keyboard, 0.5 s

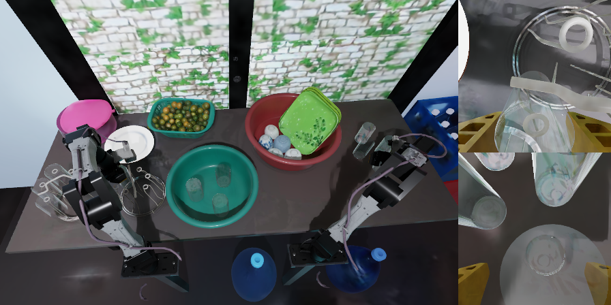R 648 923 577, 9 84 53, 97 5 -25, 83. L -452 835 491, 16 98 9, 55 -1 -83, 52. Camera 995, -2 82 57, 100 3 0

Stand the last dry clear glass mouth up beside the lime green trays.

R> a51 r72 s18 k1 e6 j8 L> a2 r81 s28 i9 e1 l1 x41
